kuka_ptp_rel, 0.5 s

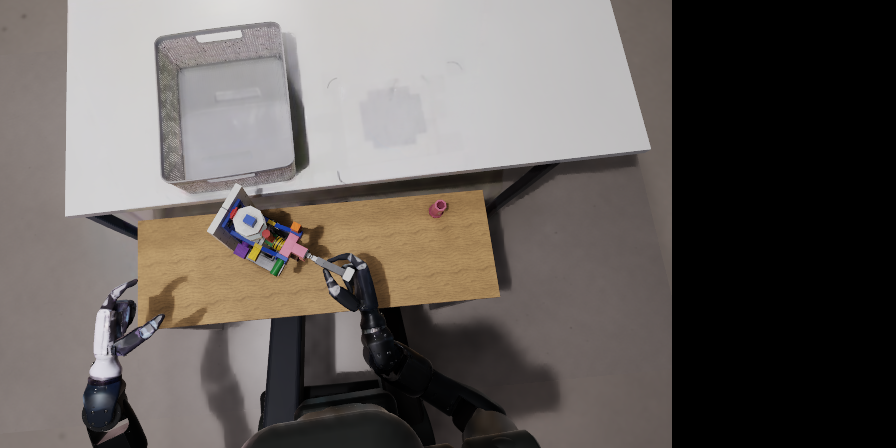R joints -2 -11 50 -11 8 -10 -48, 344 -23 108, 44 63 64, 82 -57 0, 13, tips -54 93 158, -58 130 170, -48 91 112, -66 101 104, -85 106 97. L joints 12 28 22 -16 -26 -6 -24, 322 307 183, 40 -91 8, 85 40 34, 67, tips -5 80 163, -6 166 169, 13 109 112, 26 107 111, 47 108 113. Camera 208 -24 1061, 22 -3 -97, -16 -99 -1

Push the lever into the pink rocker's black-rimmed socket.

R: PTP_REL {A1 -0.39, A2 0.72, A3 -0.05, A4 0.26, A5 -0.12, A6 0.88, A7 -0.25}
R: GRIP(0.0)
L: GRIP(71.6)
